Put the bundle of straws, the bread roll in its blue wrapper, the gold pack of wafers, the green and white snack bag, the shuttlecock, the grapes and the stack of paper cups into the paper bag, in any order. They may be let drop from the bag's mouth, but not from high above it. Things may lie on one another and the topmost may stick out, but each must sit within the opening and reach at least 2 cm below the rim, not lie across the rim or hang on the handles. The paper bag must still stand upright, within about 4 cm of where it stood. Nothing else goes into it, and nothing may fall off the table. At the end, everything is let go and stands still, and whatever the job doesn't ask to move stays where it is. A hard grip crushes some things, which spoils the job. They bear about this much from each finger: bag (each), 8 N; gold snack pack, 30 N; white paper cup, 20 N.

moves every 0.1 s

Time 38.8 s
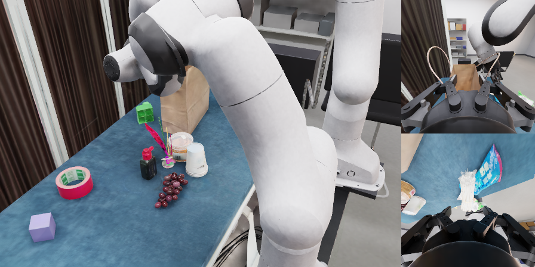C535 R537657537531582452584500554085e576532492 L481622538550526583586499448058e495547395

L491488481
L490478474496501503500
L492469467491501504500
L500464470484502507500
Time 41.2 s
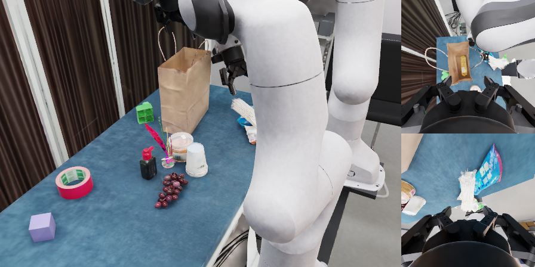C535 R537657537531582452584500554085e576532492 L483601527518594530586500448085e516536396

L499502501
hold
L502498500
L502498499
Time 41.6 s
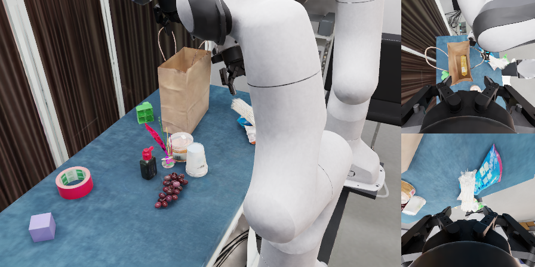C535 R537657537531582452584500554085e576532492 L483601527518594529586499448085e516537397

L502499499
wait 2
L500500498
L500500498
L500500498
R505504492500500500489 L499506490
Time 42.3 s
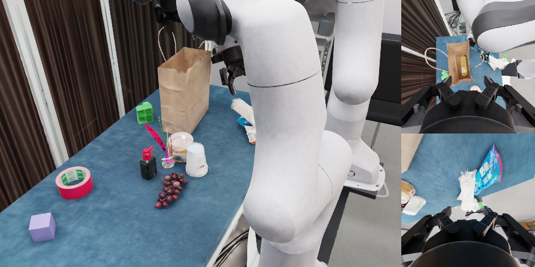C535 R537658537531582452584500554084e576532492 L483601527518594529586499448085e516537397

R510508484500500500489 L498511482498499501500
R516513475500500500492 L497519471497499502500
R521515467 L495524463497498502500
R523518464500501500500 L495527457497498503500
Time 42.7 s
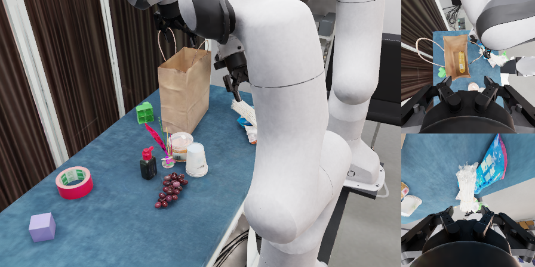C535 R540662531532581452584499554074e577532491 L483606522518595525586497450085e517536395

R522519463 L494528455498499504500
R517525472 L495528454499499504500
R511530480 L495527453499499503500
R505530487 L496527453499499503500
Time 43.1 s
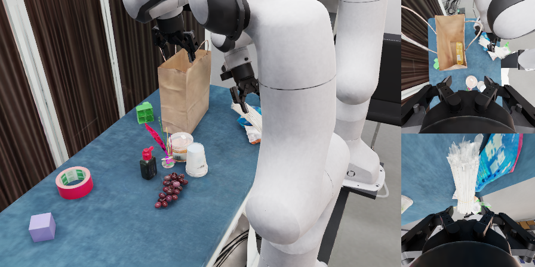C535 R546670524533581452584498554074e578531491 L481615510514597520587497451085e521532390

R500529492 L496527454500499503500
R497527494 L496526455500499503500
R496526496 L496527455500499502500
R496520497499501502500 L496526455500499502500
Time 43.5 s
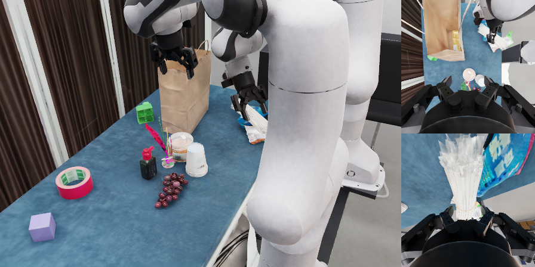C535 R546676523533582453584497554074e574533492 L480622500512598516588497453085e525530386

R496513497498501502500 L496526455500499502500
R496507497498502503460 L496526456501499503500
R495504497498502503460 L496526456501499503500
R494502498499501503460 L497526456501499503500
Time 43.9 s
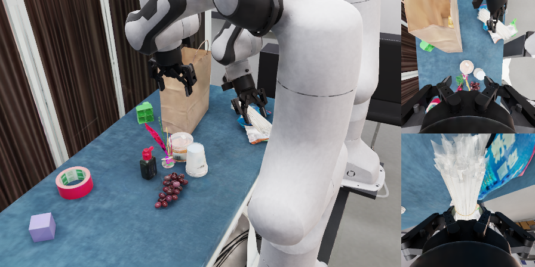C535 R546678523533582453584497554059e572534493 L478632486509599512589497454085e528529382

R495502498499501503460 L497526456500499502500
R496502498499501502460 L496526456500499502500
R498502499499501502460 L495526456500499503500
R499502499499500501460 L495526457500499503500
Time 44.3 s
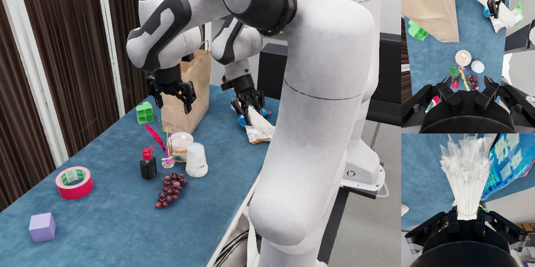C535 R545679523531582452585499553043e572534493 L477640475508599508590496456085e531528379

R500502500500500500460 L495526456500499503500
R501492501500500500460 L494526456500499504500
R501481501 L493526456499499504500
R499467501502502500490 L493524458499500504500
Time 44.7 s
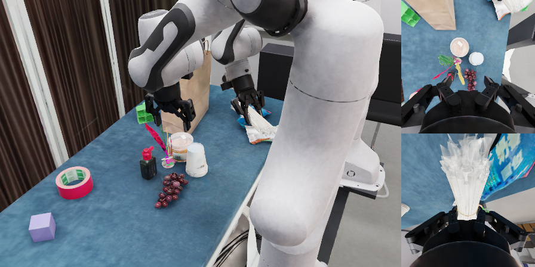C535 R545678523530582452585500553043e573534492 L476648464507600505591496459085e533527377

R498452502504503500490 L493522460499500504500
R499447501505503499490 L493518466500500504500
R498441501507504499490 L493517468500501504500
R498439500509506499490 L493517468500501505500
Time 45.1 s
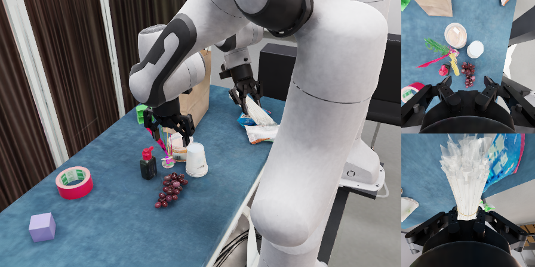C535 R542667524527585454587500550043e582530489 L475655455505600503592496460085e534527376

R500442499510506498490 L493516469499501504500
R500442498511507498490 L493517468499501504500
R500443497512508498490 L493517468499500504500
R500446496512508498490 L493516469500500504500
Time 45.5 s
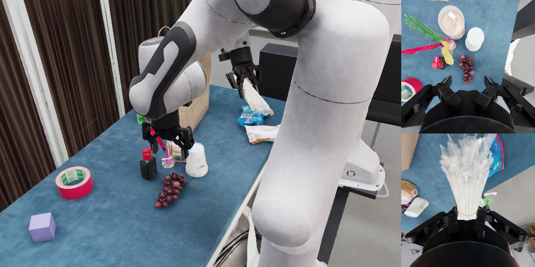C535 R539653526523589460590496543043e594527483 L474660447504600500592497461085e533527376

R500448496513508498490 L493513474500500504500
R501452496513507498490 L494510479500501503500
R502457497512507498490 L494507483501501503500
R504462498511506497490 L495505487501501503500
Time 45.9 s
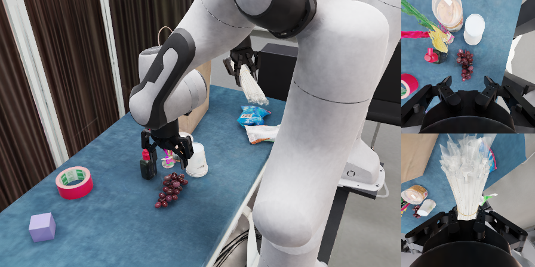C535 R536642526519592467593494537043e604526479 L474663442503600499592497461085e533527375

R507472498509505497490 L495503490501501503500
R508476499508504496490 L495501492501501503500
R508479500507504496490 L495500493502501503500
R509481500506503496490 L495500494502500503500
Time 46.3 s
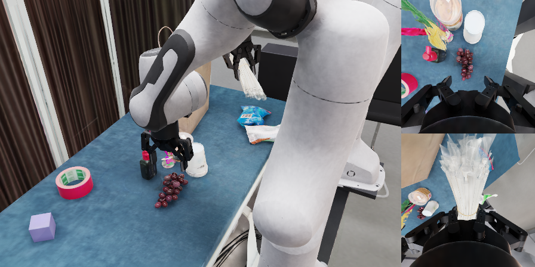C535 R534636526517594472594492532043e609526476 L474664441502600498592497461085e533527375

R508481500506503496490 L495500494502500502500
R509481501506503496490 L496500494
R508480502506503496490 L498499496
R508480502506503496490 L499499498
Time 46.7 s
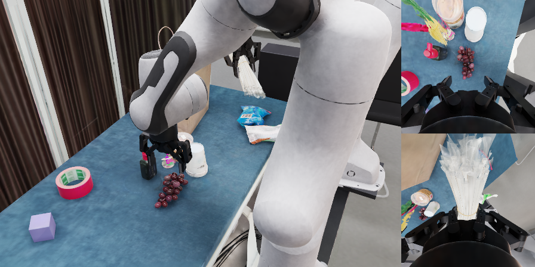C535 R534634526517595474595492530043e611526475 L472664440500600499592499461085e534527375

R509481502506503496490
R509484502505502496490
R510487502504502496490
R511489503503502496490
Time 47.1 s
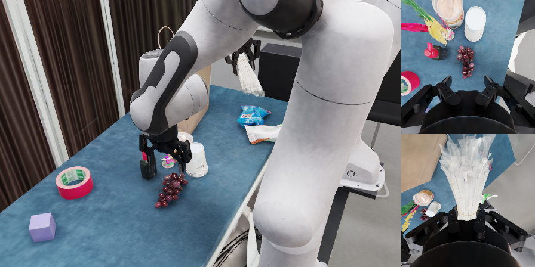C535 R533632526516596475595492529043e612526474 L472664439500600500592500460085e534526374

R511490503503501496490
R511490503503501496490
R509491502503501497490
R506493501502501498490
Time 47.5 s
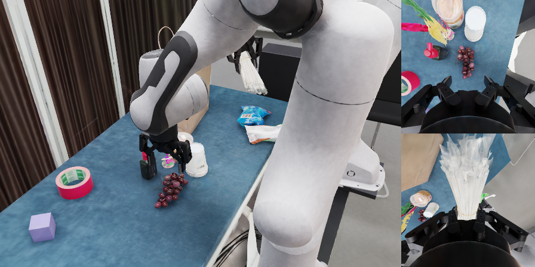C535 R536630526519596477595488528043e613526473 L472664439500600500592500460085e534526374

R503496500
hold
hold
R499502500
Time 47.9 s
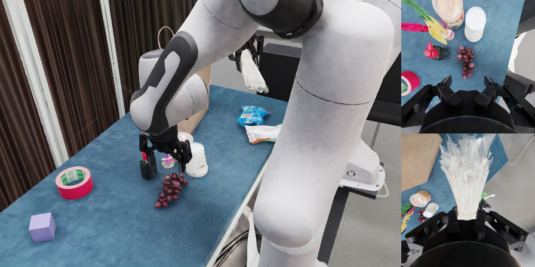C535 R536629526519596478595487528043e614526473 L472664439500600500592500461085e534526374

R499502500
R499502500
R499502500
R499502501
R499502501
R499502501
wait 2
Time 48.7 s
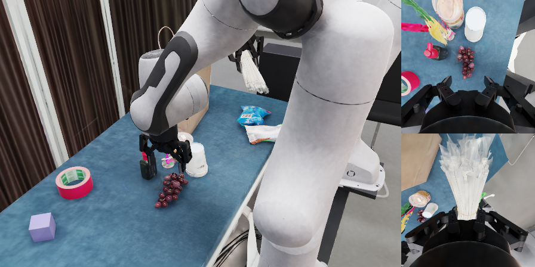C535 R536629526520595478595487528043e614526473 L472664439500600500592500461085e534526374

hold
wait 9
R494491502503502501490
R489482503506504501490
R478464507512508501490
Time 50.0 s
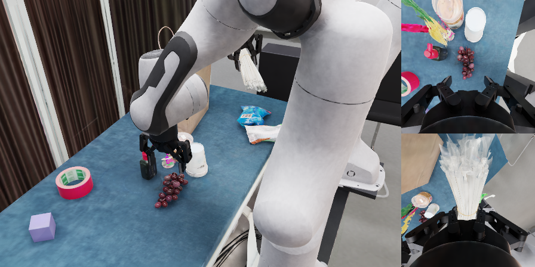C535 R534627527519596480596487526043e614526473 L472664440501600500592499461085e534527374

R471450508517512501490
R466437510521514501490
R466431510523516501490
R468428510523517501490
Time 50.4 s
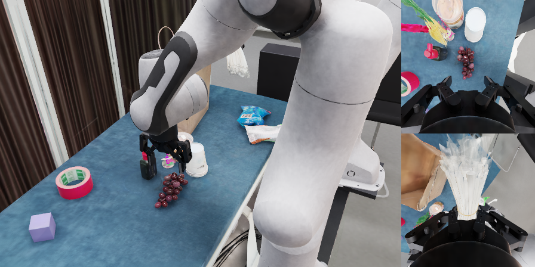C535 R522611531515599497598486512043e613526470 L472664440501600500592499461085e534527374

R469428511523518501490
R468431513522518501490
R467434514522518500490
R463443516522518500490
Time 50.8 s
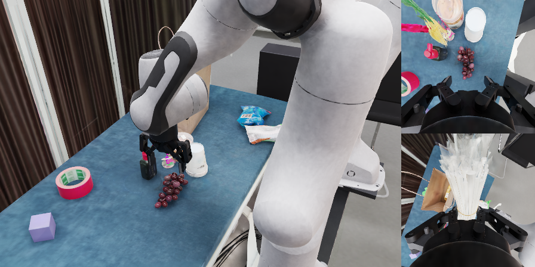C535 R512591534512598517599489493043e611526469 L472664440501600500592499461085e534527374

R459451517521518499490
R458463518519517499490
R457471518517516499490
R457481519516515499490
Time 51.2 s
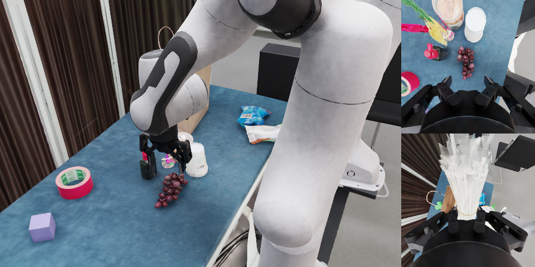C535 R499580538514593534597493478043e601526471 L472664440501600500592499461085e534527374

R456486519516514499490
R455492518515514500490
R455495517515514500490
R461507514513512500490
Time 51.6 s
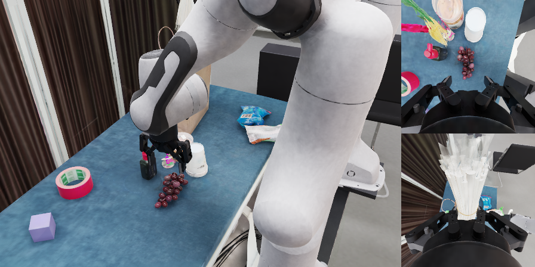C535 R486579543518588545594497467043e588527475 L472664440501600500592499461085e534527374

R468518512511510500490
R480529508507508500490
R490535504505505500490
R495538502504503501490
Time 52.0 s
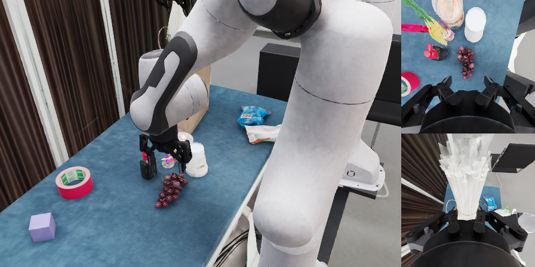C535 R479589545522585548592497461043e580529479 L472664440501600500592499461085e534527374

R500540500504502501490
R503542500503502502490
R504543500503501502490
R505544500503501502490
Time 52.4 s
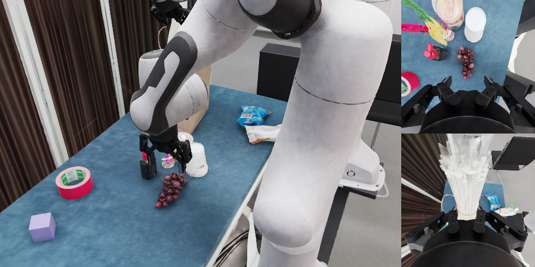C535 R479603545523585548592497461043e577530480 L472664440501600500592499461085e534527374

R505544501503501502490
R505544502503501502490
R505544502503501502490
R505539503503501502490
